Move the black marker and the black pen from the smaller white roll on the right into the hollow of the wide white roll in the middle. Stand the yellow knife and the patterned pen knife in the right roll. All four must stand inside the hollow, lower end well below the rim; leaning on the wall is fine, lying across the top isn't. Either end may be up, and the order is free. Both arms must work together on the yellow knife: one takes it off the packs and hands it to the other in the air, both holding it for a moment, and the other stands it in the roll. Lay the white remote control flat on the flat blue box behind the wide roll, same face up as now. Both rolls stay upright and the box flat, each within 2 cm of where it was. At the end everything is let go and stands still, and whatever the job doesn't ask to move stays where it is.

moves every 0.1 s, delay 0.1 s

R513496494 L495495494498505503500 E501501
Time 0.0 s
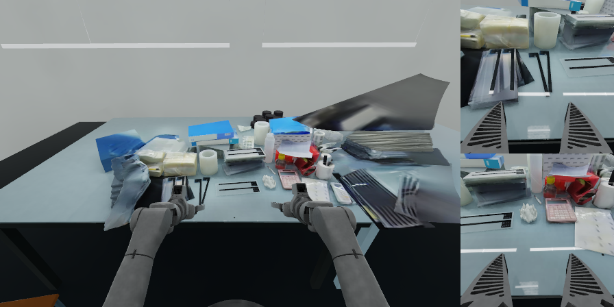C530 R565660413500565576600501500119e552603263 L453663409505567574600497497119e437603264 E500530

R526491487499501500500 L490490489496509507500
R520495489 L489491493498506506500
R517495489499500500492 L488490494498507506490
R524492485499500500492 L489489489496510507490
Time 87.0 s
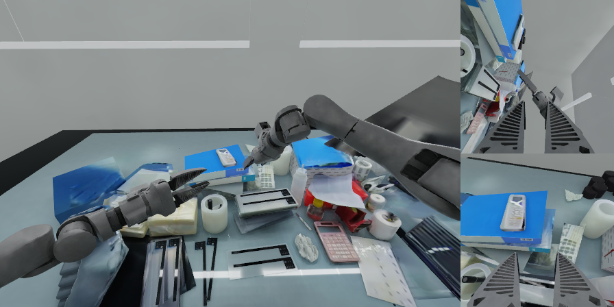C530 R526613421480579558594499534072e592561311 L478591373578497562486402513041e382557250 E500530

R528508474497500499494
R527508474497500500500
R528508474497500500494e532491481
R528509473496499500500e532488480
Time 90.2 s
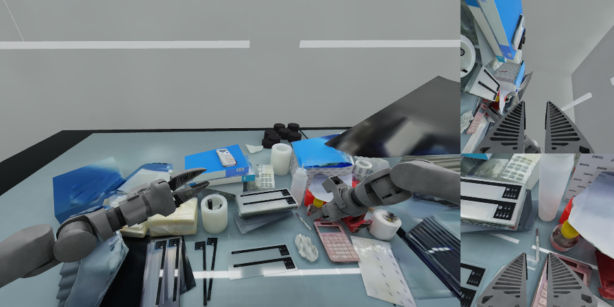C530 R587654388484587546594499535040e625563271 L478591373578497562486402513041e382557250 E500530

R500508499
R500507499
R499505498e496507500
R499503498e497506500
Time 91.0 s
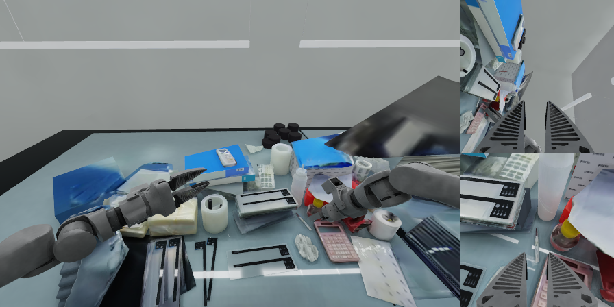C530 R587656388483587546594499535040e624565271 L478591373578497562486402513041e382557250 E500530

R500501498
hold
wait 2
R498511507499499500494
R495523513499499500494
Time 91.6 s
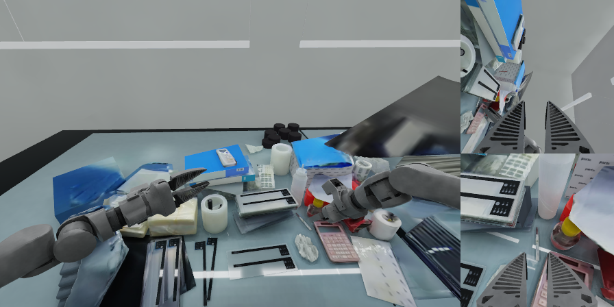C530 R587658387483588545594500535038e624565271 L478591373578497562486402513041e382557250 E500530

R492525518501499500488
R491523520501499500488
R493519519501499500493
R493513518
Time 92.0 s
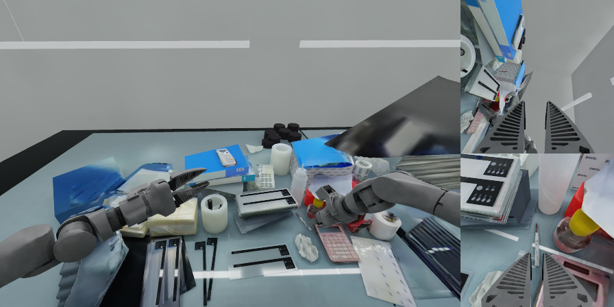C530 R586670392483589543593500536021e618572276 L478591373578497562486402513041e382557250 E500530

R494509514
R495507512
R497502509502499500494
R500500500500500500489 B500500500
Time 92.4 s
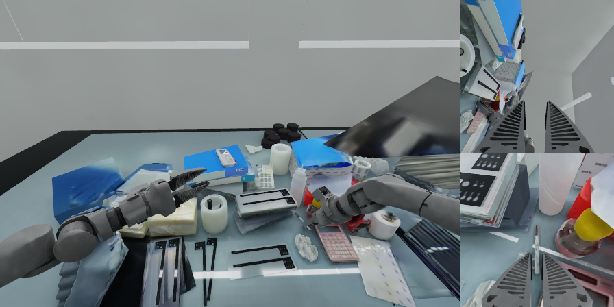C530 R585673395483588544593500537018e615574279 L478591373578497562486402513041e382557250 E500530

R500500500500500500491
R499500502501500500495
R499500502501500500495
R500500501500500500495
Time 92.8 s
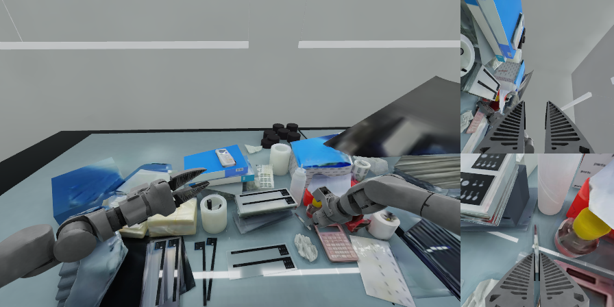C530 R585673395483588544593500537007e615574279 L478591373578497562486402513041e382557250 E500530

R500500502500500500495
R500500502500500500504
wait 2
R500483500
R499465499
